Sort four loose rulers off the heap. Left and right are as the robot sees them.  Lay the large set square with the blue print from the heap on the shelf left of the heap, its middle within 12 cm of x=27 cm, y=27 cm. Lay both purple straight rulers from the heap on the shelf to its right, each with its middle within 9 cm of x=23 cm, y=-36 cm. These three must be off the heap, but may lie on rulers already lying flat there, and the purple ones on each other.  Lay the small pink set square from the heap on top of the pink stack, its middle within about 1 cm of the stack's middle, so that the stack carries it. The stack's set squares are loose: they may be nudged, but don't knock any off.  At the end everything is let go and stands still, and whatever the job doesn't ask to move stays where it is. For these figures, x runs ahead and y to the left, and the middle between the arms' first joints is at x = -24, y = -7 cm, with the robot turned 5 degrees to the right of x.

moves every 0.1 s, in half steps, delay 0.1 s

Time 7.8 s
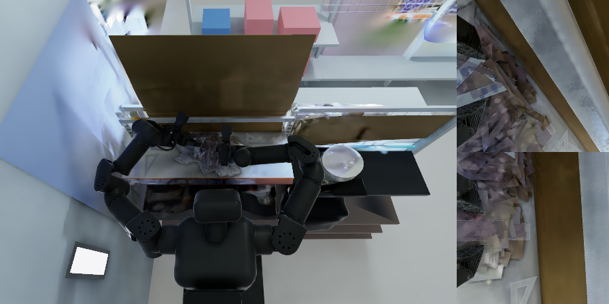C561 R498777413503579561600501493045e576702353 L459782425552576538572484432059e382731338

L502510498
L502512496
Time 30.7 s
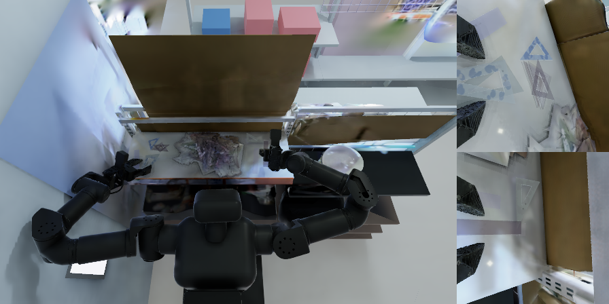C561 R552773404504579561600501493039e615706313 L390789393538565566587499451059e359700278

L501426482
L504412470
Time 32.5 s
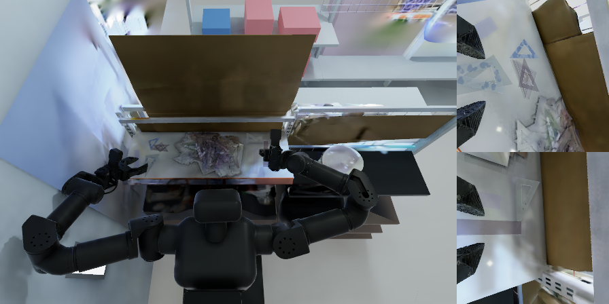C561 R552773404504579561600501493039e615706313 L390774389538565566587500451059e363691270

done
